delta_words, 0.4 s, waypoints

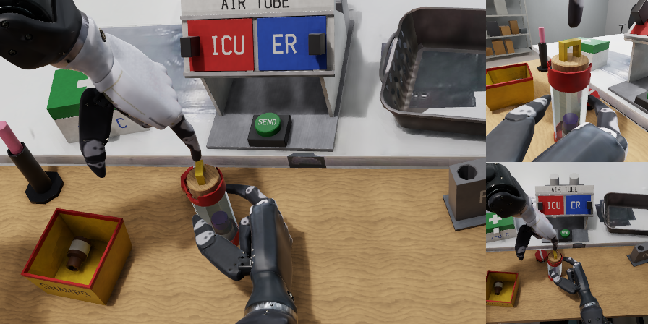R -182 639 472, -76 9 65, 65 2 76, 41, tips 8 88 167, 8 148 177, -5 102 119, -25 104 120, -43 106 119. L -228 535 460, -36 92 -14, 87 38 32, 88, tips -18 70 167, -19 172 172, -2 100 118, 18 103 120, 36 106 119. Camera 693, -17 76 63, 98 22 0

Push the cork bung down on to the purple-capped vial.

R right 1 tipaway 0 close 41t500499500i500500500 L left 2 down 7 near 2 tipaway 0 open 5t500500500i500499500m500500500
